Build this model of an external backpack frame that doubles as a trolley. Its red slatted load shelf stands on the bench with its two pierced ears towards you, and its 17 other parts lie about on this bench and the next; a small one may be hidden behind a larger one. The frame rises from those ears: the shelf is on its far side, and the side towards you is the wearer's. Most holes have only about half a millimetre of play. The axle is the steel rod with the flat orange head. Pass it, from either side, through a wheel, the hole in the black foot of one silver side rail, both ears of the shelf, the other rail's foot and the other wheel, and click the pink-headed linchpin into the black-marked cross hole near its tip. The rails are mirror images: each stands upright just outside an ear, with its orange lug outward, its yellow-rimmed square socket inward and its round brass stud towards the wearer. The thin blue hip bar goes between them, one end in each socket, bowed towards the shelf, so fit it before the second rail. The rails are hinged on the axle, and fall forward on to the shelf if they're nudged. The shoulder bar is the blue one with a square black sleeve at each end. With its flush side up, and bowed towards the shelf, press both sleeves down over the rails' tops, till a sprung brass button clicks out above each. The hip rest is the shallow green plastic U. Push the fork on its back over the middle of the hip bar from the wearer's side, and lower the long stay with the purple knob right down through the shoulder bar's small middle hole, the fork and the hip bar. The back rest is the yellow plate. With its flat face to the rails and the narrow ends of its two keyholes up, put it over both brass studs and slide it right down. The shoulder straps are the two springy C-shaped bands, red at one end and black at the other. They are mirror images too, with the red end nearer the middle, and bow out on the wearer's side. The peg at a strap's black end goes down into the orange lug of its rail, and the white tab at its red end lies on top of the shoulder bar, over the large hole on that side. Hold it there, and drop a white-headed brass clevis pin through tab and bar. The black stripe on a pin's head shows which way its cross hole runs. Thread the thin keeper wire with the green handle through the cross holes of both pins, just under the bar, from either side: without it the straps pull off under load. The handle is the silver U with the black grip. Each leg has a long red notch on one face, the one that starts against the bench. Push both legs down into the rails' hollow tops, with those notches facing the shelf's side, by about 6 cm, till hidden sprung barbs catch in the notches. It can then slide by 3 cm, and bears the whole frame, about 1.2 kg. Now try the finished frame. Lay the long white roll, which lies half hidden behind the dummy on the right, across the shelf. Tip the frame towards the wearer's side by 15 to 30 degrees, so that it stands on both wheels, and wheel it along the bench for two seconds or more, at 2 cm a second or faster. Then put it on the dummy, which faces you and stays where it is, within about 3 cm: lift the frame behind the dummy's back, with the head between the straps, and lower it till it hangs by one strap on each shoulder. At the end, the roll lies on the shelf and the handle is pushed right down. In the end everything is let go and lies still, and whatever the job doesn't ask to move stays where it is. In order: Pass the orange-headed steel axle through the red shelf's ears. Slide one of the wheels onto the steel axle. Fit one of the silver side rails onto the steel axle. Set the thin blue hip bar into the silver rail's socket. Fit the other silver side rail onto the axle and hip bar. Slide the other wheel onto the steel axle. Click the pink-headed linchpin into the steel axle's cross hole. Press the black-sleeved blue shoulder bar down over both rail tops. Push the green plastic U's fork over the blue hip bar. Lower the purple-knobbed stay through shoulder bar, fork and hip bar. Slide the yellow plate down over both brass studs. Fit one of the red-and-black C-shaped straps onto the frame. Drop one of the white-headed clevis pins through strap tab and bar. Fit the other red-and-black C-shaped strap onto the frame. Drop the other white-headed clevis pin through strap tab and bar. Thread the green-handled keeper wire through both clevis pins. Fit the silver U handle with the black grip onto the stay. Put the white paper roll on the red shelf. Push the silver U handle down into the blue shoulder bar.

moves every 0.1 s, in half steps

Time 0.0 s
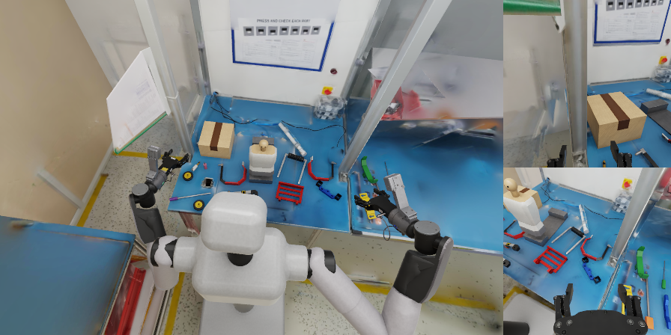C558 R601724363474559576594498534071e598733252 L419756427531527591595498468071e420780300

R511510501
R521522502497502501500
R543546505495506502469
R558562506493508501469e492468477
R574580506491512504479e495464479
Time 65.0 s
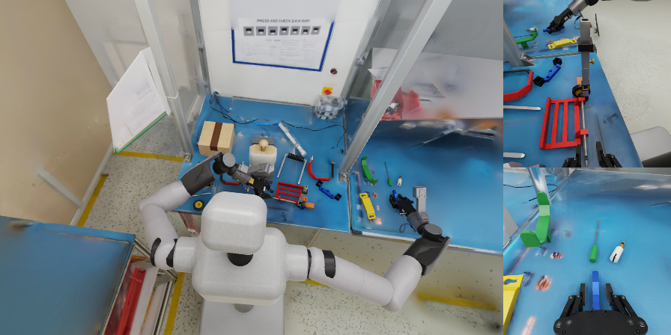C558 R666790393494551586600500507025e611742284 L523777386574565482474502403023e405750356

R500500500500500500469
R500500500500500500481
R500500500500500500491
R500500500500500500491
R500500500500500500491
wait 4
L489496499499500497500
L478492499
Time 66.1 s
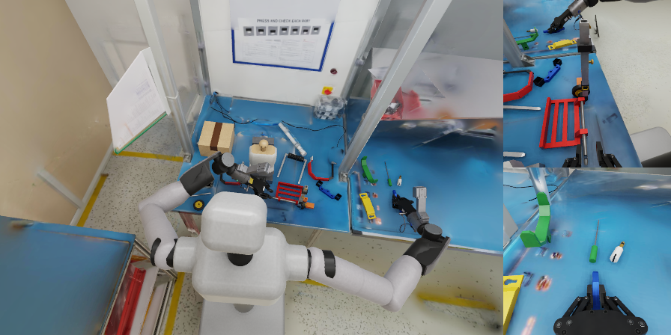C558 R666790393494551586600500507010e611742284 L522776386575564481474502403023e405750356

L453488499497498496500
L436482500497496494500
L420480509497492494500
L415480515497492494500e432468458
L419482515498492495500e435464460
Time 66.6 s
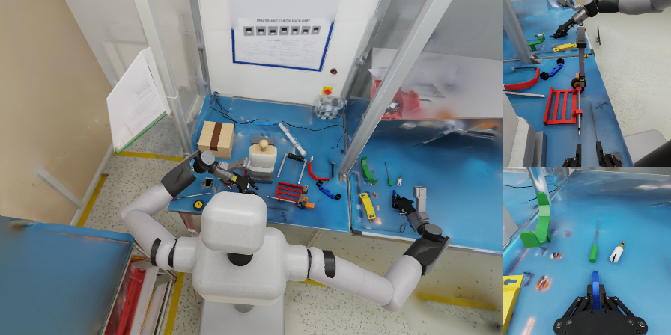C558 R666790393494551586600500507010e611742284 L504771388579559483478500402023e391746347

L423484515499490497500
L443486508499492497500
L460492506
L484498500
L496500500
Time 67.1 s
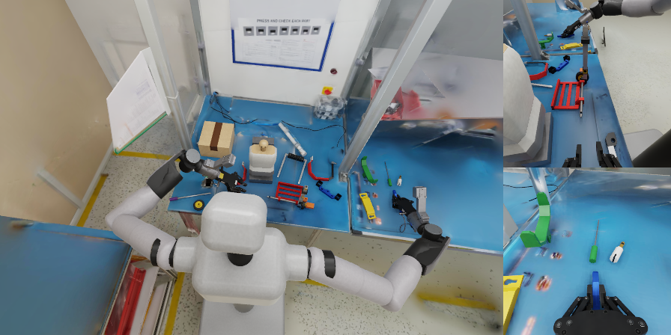C558 R666790393494551586600500507010e611742284 L493768389580558486483500401023e383741341

hold
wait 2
R500484500
R500466500
R502444501
R500432500
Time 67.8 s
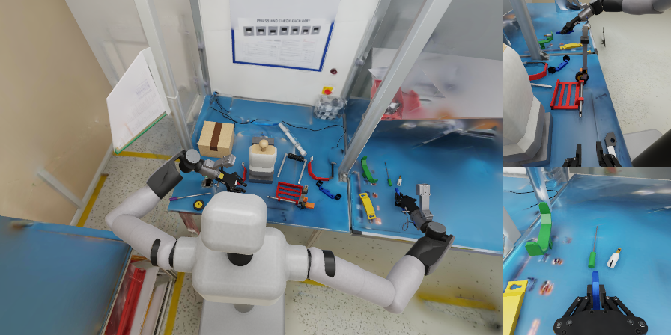C558 R667783393494551586600500506010e611740283 L493768389581558486483500402023e383741341

R496450512501494482491
R495472522503490465492
R491482529503486452491
R489480533505484444491
R479478534506484442491
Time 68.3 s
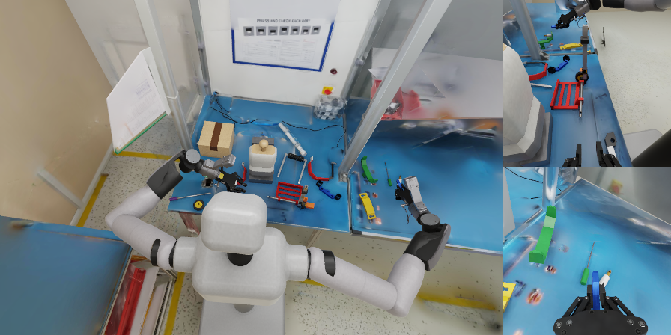C558 R666775400505548587591462516010e611738280 L493768389581558486483500402023e383741341

R474478531507486445491
R462476527510486444491
R457478525513486443492
R444476515518486446491
R435476506520486450491
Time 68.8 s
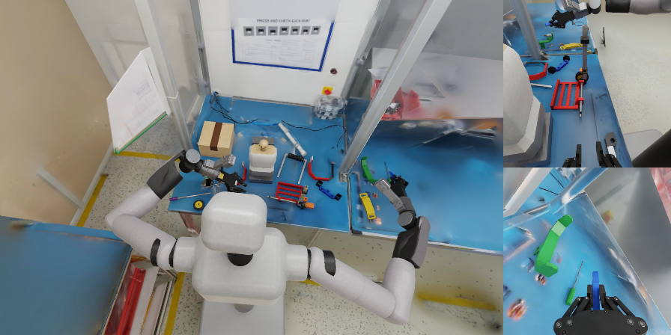C558 R657768406517531594556419516010e608740273 L493768389581557486483500402023e383741341

R418480492523484453491
R409482483523482458491
R395494471522480464492
R386500463522478468492
R381508456520476479492
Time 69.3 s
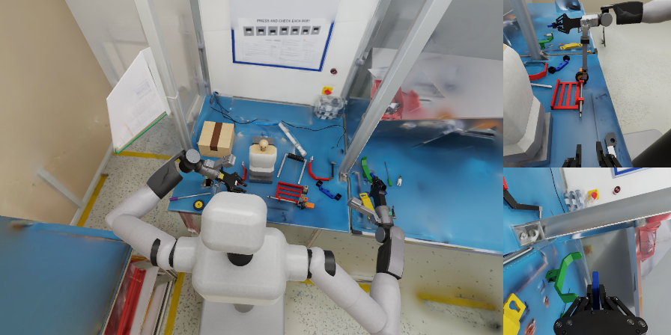C558 R631763401505505600521402503010e599745261 L493768389581557486483500402023e383741341

R383510451517476484492
R387508444516478488491
R387504439516478491492
R389500436515476494492
R393498433513476498491
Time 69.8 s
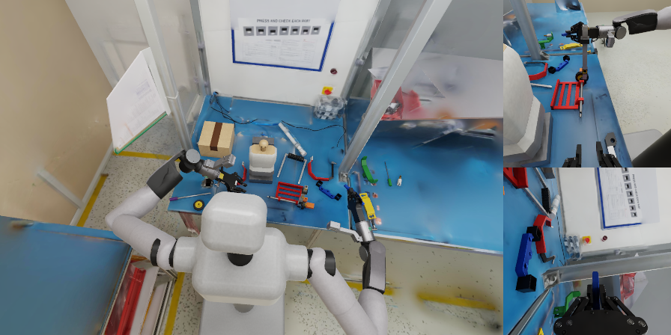C558 R602763386483489598512401491010e588745250 L493768389581557486483500402023e383741341

R395496430512476499491
R395494430512476499491
R396494432507476499492
R393492433504476500492
R391494446503474499491
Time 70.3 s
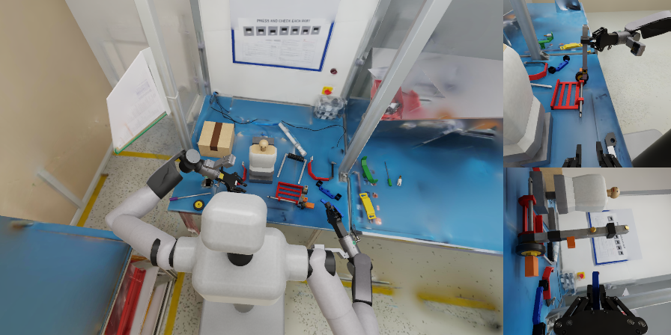C558 R574761369461482590513402486010e580741241 L493768389581557486483500402023e383741341

R388496455500472500491
R382502479496470498491
R379508496495468497491
R381514518492466493492
R384520533491466491492
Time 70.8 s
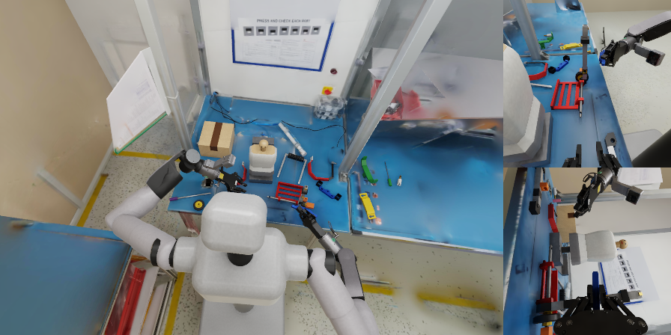C558 R544765367437489577512401496010e584741244 L493768389581557486483500402023e383741341

R399520539494472490491
R414520538497478489492
R445516543499490488492
R471514550501498489491
R482514550503500490492
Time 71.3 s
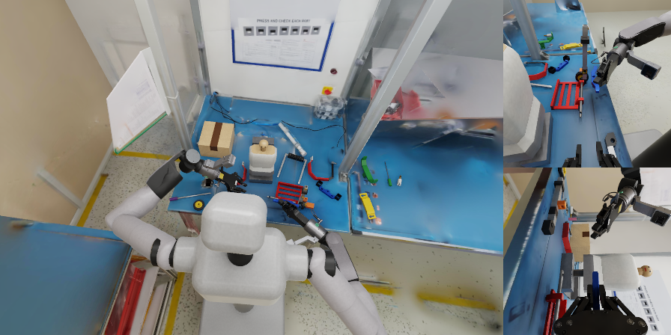C558 R529770378428498569503400501010e592750257 L493768389581557486483500402023e383741341

R483516548503500490492
R497518535503500495492
R512518525
R516520517
R513516514
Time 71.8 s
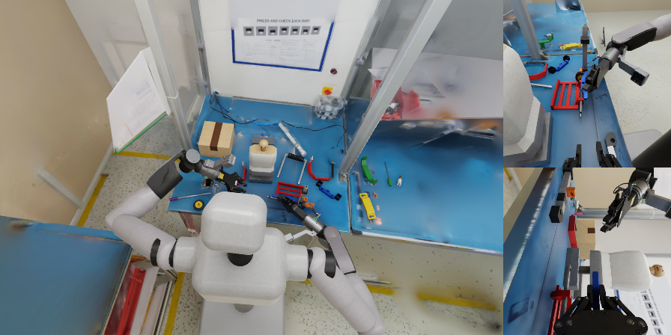C558 R529775384428500569500400500010e593754263 L493768389581557486483500402023e383741341

R507508508
R503502504
hold
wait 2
R500502500499498497492
hold
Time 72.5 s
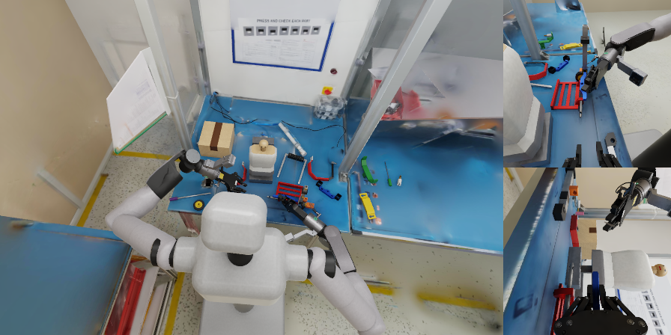C558 R530776385427500568499400500010e593755264 L493768389581557486483500402023e383741341

hold
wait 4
R503500499
R505500498
R505500498
R506500497
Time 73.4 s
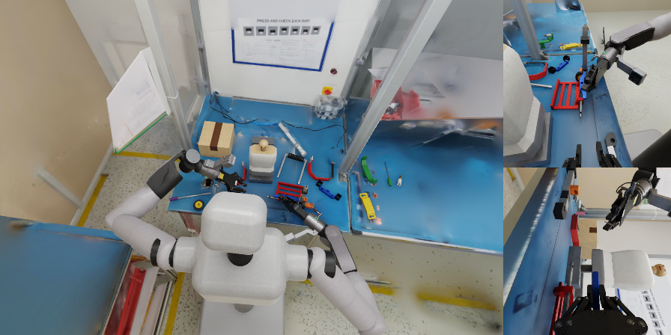C558 R530776385427501568499400500010e594754264 L493768389581557486483500402023e383741341

R508502498
R505502498
R505502498
R506500497
R508502498
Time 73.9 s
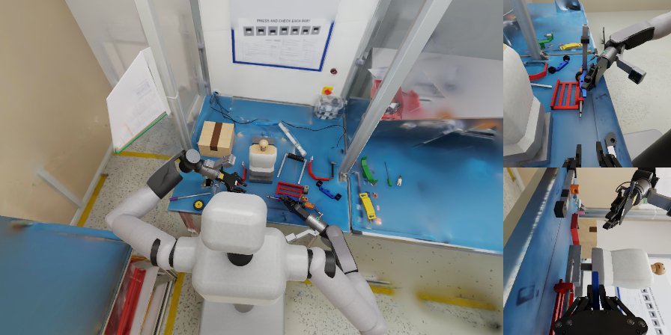C558 R532776384427501568499400500010e594754264 L493768389581557486483500402023e383741341

R508502498
R507502499
R505500498
R504500497
hold
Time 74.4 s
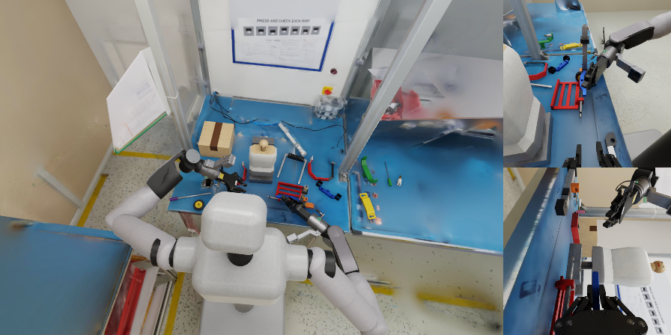C558 R533776384427501568499400500010e595753264 L493768389581557486483500402023e383741341

hold
hold
R502500501495500502491
R503498504489500503491
R502498505488500505491
R499500502494500503491
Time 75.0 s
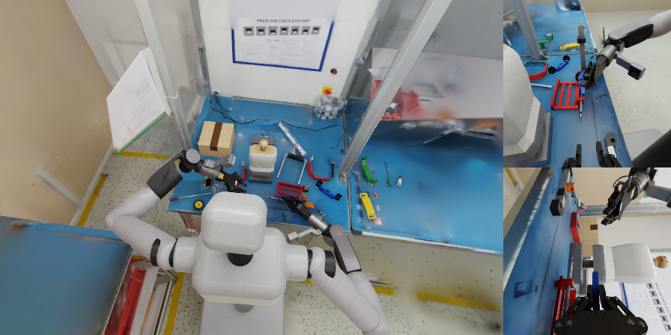C558 R534776385427503569502400506010e596752264 L493768389581557486483500402023e383741341

hold
hold
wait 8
L489508494502498505500
L478516486501498510500
L454534471505496521508
